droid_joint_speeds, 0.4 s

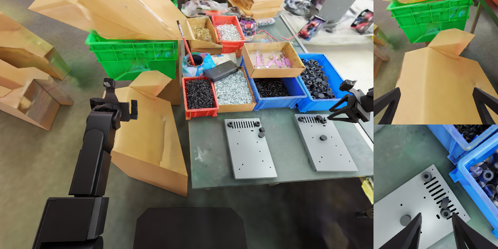R joints -64 48 96 -20 -26 67 -20, 572 -518 89, 22 38 -90, 83 -55 -3, 42. L joints 5 -8 0 92 1 1 -41, 600 269 108, 83 9 -55, 3 -99 -12, 99. Torso joints 42. Base. Camera 218 26 593, 52 0 -86, 0 -100 1

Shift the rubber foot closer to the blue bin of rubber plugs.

[0.08, -0.37, 0.19, 0.77, 0.22, 0.07, -0.42, 0.56, 0.00, 0.00, 0.00, 0.01, 0.00, 0.00, -0.03, 0.01, 0.000, 0.000, 0.000, 0.000]
